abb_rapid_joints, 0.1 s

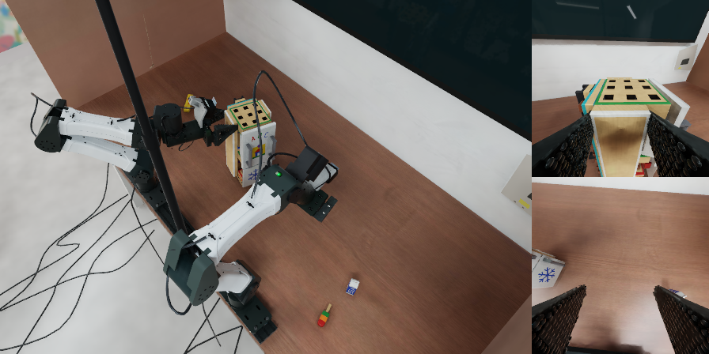R joints 5 62 62 -55 0 0, 283 -226 235, 57 4 -82, 8 -100 0, 90. L joints -38 38 19 13 -23 -3, 268 121 265, 96 -26 -8, -26 -97 0, 64. Camera -168 -549 1070, 38 44 -81, 76 -65 0
T_ROB_R: MoveAbsJ [4.6,62.5,62.2,-54.9,-0.3,0.1], vmax, fine, tool0;
T_ROB_R: g_MoveTo 89.7;
T_ROB_L: MoveAbsJ [-37.9,38.0,18.9,13.2,-23.2,-2.6], vmax, fine, tool0;
T_ROB_L: g_MoveTo 63.6;

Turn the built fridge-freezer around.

T_ROB_R: g_MoveTo 90.5;
T_ROB_L: MoveAbsJ [-40.7,35.4,15.5,15.5,-24.4,-2.1], vmax, fine, tool0;
T_ROB_L: g_MoveTo 22.5;
